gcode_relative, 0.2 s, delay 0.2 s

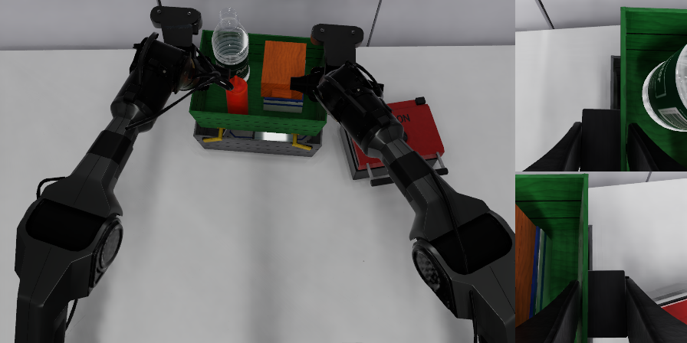R 554 -105 135, 62 -5 -78, -9 -100 0, 29. L 575 135 134, 53 -5 -85, -9 -100 1, 29. Camera 17 24 924, 43 0 -90, 0 -100 0

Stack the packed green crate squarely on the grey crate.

T1 G91 G1 X-1.0 Y0.9 Z-0.9 A0.0 B0.1 C0.2 S44.1
T2 G91 G1 X1.1 Y-0.6 Z2.5 A-0.1 B-0.2 C0.5 S44.4
